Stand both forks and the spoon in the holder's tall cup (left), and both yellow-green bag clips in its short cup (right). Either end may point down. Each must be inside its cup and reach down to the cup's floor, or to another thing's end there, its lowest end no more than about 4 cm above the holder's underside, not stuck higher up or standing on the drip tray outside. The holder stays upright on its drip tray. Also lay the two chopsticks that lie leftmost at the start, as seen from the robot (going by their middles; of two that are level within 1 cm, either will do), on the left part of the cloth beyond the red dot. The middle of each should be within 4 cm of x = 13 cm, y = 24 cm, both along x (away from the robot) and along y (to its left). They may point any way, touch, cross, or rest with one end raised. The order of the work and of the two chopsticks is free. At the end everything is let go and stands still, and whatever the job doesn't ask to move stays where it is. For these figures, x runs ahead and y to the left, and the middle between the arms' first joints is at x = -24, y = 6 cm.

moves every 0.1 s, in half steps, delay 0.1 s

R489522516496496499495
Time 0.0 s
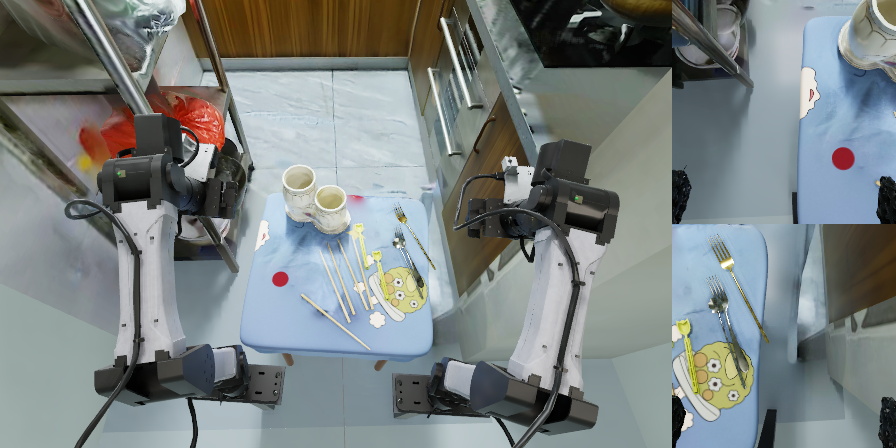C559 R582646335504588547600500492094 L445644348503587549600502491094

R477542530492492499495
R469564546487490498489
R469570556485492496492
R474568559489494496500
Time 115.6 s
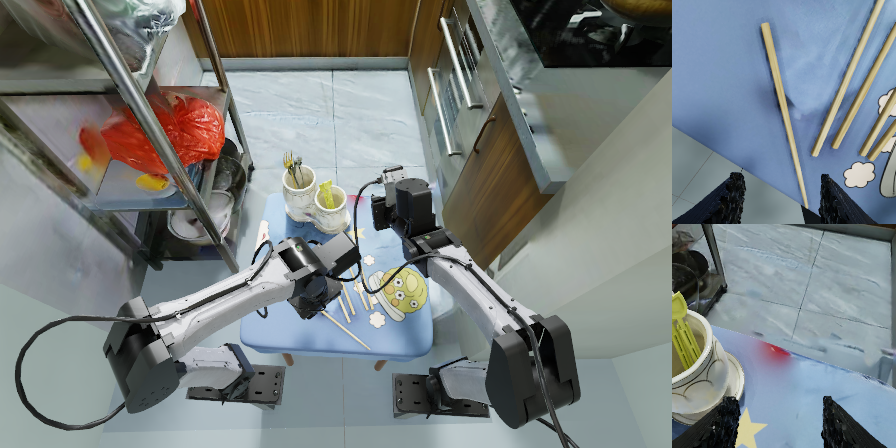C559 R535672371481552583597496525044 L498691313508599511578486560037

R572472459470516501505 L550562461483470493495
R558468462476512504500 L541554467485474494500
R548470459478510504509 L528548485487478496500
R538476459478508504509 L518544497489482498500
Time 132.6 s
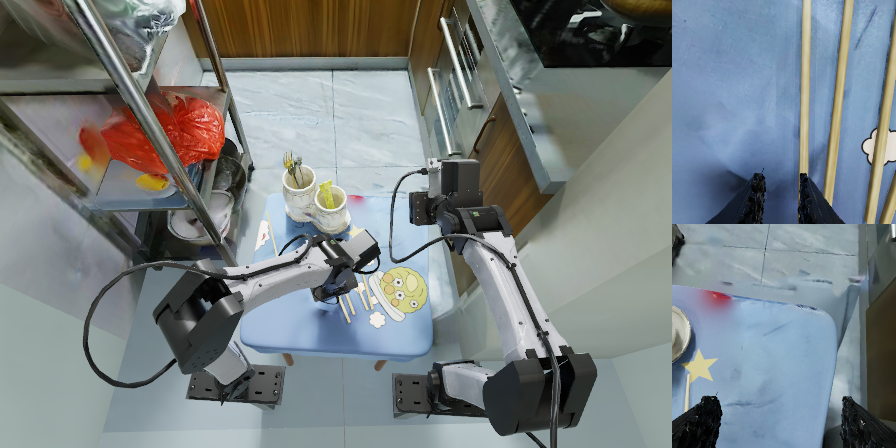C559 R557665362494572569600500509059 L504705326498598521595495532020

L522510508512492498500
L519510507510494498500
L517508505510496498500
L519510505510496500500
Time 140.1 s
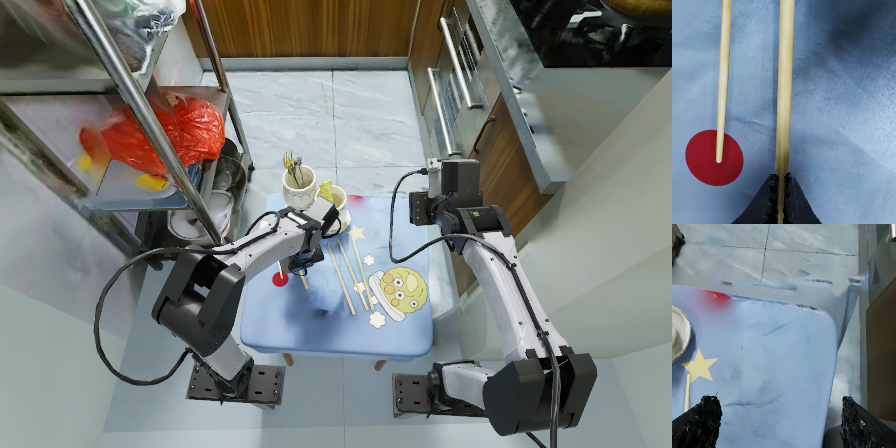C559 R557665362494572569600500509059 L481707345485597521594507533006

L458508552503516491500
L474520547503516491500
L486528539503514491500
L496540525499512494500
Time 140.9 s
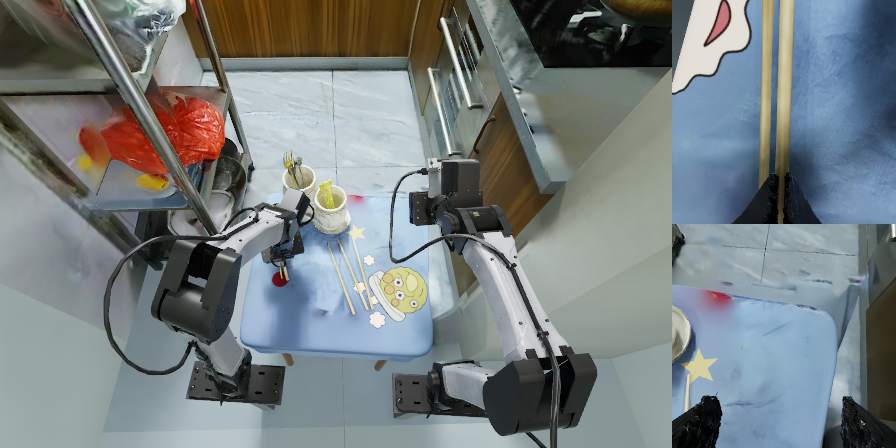C559 R557665362494572569600500509059 L471713353487597522596507527006

L508524511501502492500
L508526511501502494500
L505528507499502494500
L505530507499502494500
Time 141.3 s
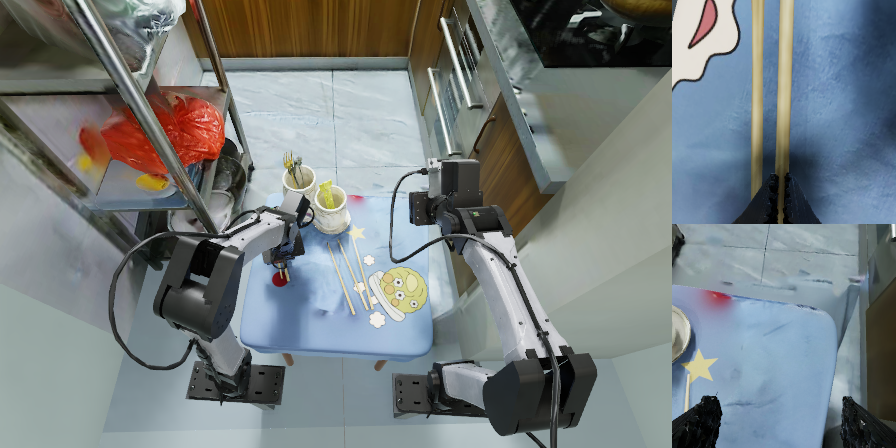C559 R557665362494572569600500509059 L471716354488597523596506526006

L506524509499502494500
L505518507499502494500
L505516507499502494500
L505516507499502494500
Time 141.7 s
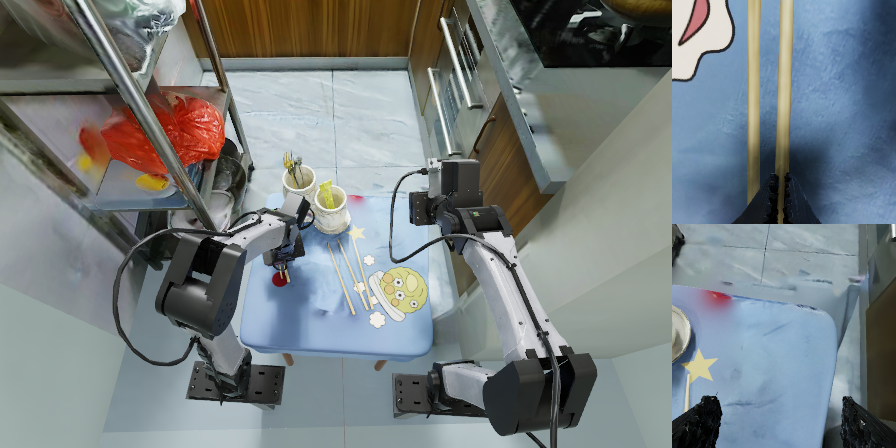C559 R557665362494572569600500509059 L472717354488597522596506526006

L505514507499502494500
L505516507499502494500
L505514507499502494500
L505514507499500494500
L505514507499500494500
L505514507499500494514
L505514507499500494508
L505514507499500494500
L505514503
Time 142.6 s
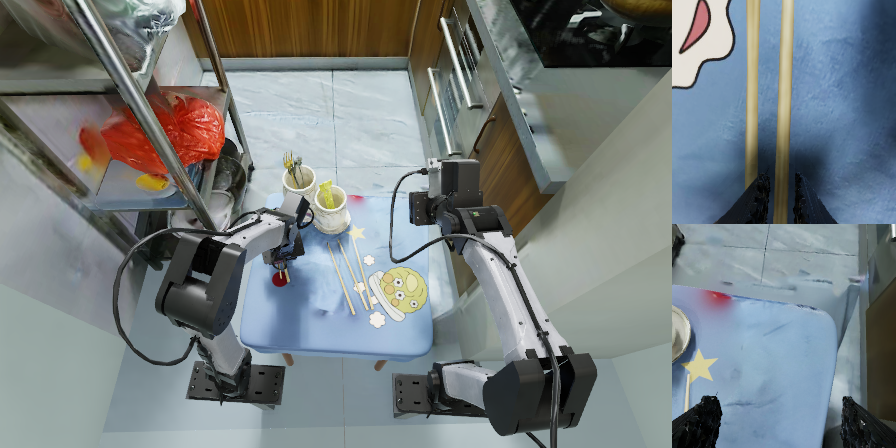C559 R557665362494572569600500509059 L471717354488596524596505526015

L502514500
L502514500
L502514500
L502480498
L502448498
L493404485497502496514
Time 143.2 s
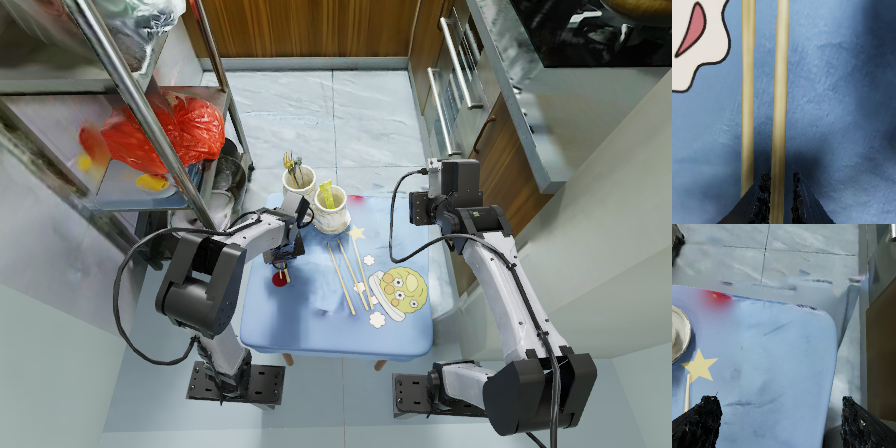C559 R557665362494572569600500509059 L472717355489597523596505526014

L484364476500502498514
L465348447502502498540
L450354419500502498534
L458406424494502499518
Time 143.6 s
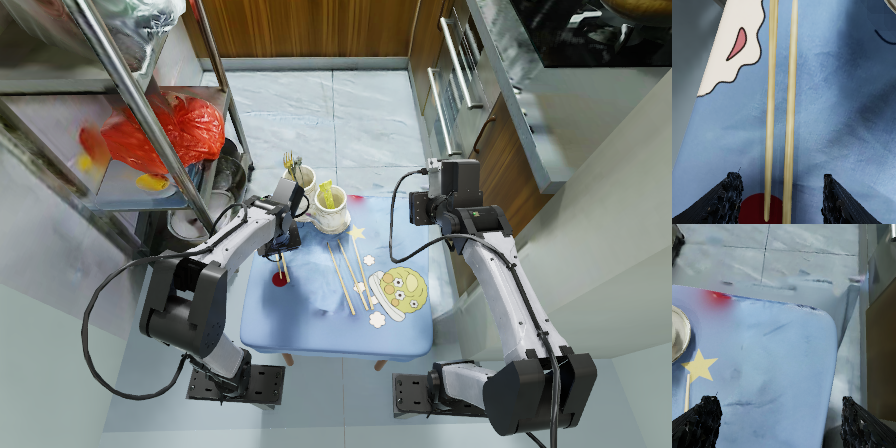C559 R557665362494572569600500509059 L470701353491596526596502526050

L474448444490502502500
L493478469490504502500
L497482482494502499500
L500480490
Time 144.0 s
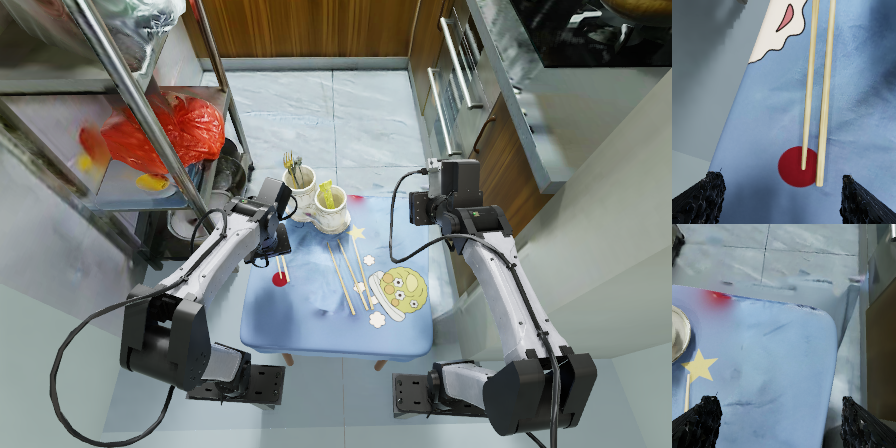C559 R557665362494572569600500509059 L465694345490597524596504527059

L501480494
L501480496
L501480496
L501480496
L501480496
L501480496
L501480496
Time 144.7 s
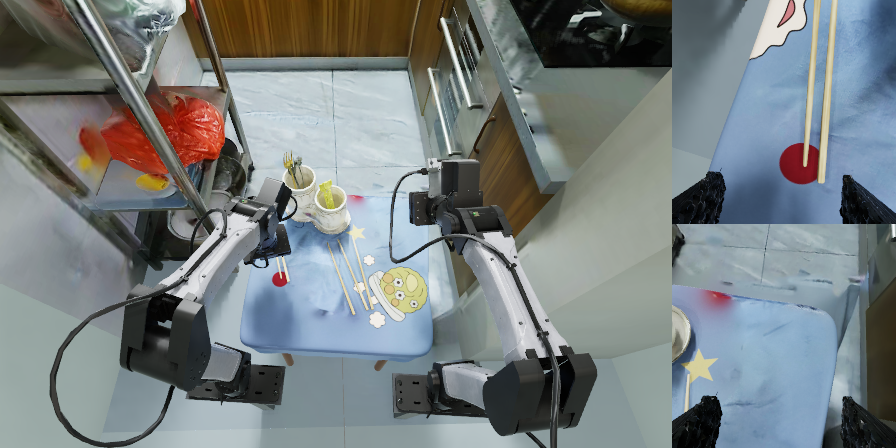C559 R557665362494572569600500509059 L465694345490597523596504527060

L502480498
L500482500
L500488498
L498492498
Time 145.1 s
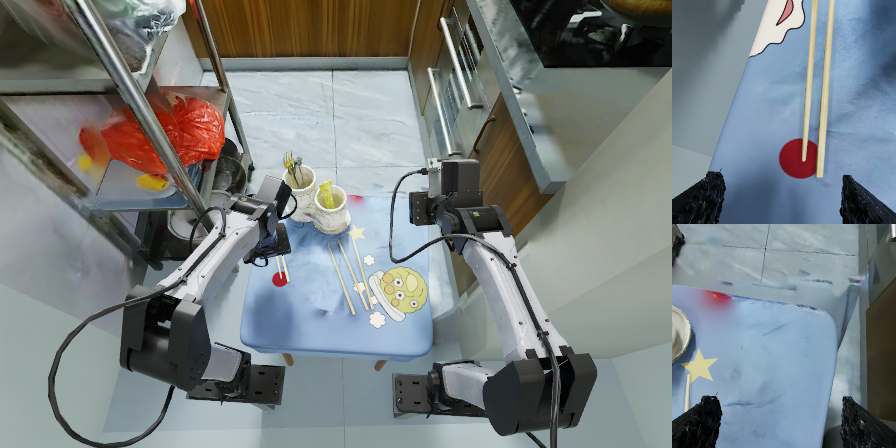C559 R557665362494572569600500509059 L466693344491597522596504526060

L498490500
L498490500
L500490500
L500490500
L500490500
L500490502
L500490502
L500490502
L500490502
L500492502
L500492502
L500496500
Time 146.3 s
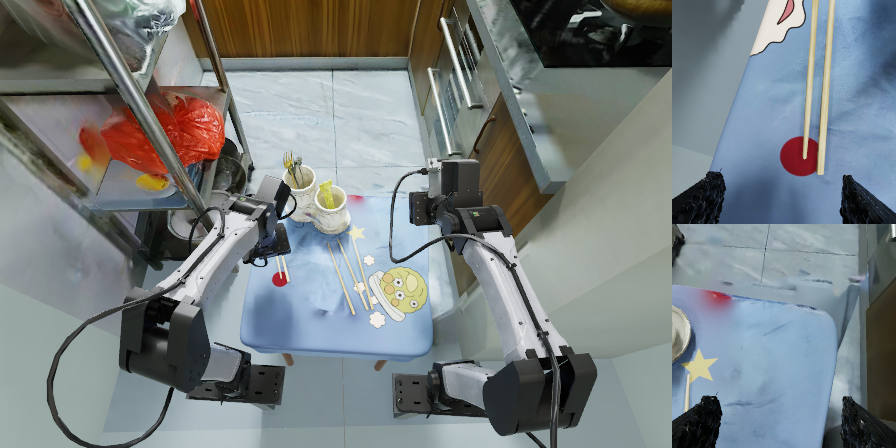C559 R557665362494572569600500509059 L465692344491597522597503526060

hold
hold
hold
hold
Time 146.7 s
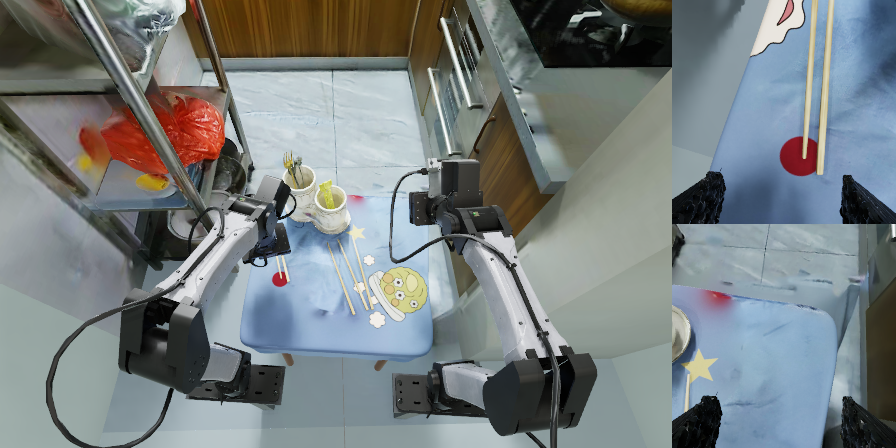C559 R557665362494572569600500509059 L465692344491597523597503526060

hold
hold
hold
hold
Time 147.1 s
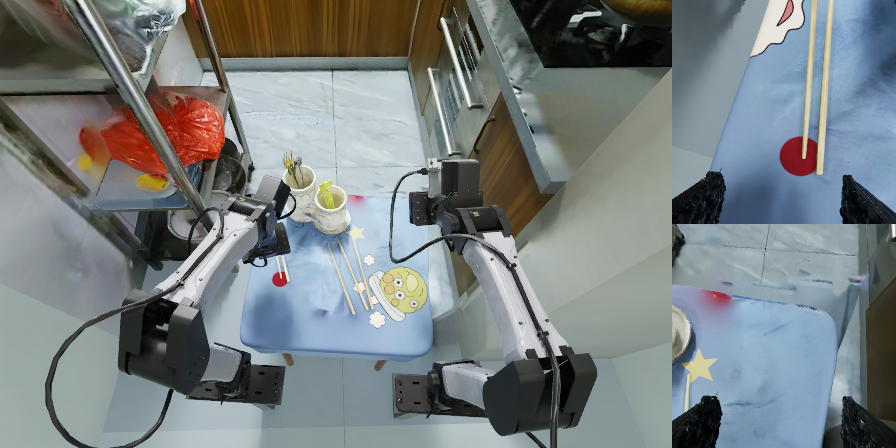C559 R557665362494572569600500509059 L465691344491597523597503526060

done
